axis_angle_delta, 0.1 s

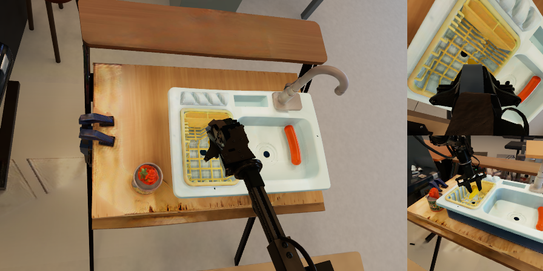R 348 4 78, 15 -22 -96, 59 -76 27, 20. Camera 141 253 738, 32 -29 -90, -8 -96 28

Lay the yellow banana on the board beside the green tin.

position: 0.0 0.3 0.4; rotation: 0.52 -0.02 0.86 1.2; gripper: 0.0
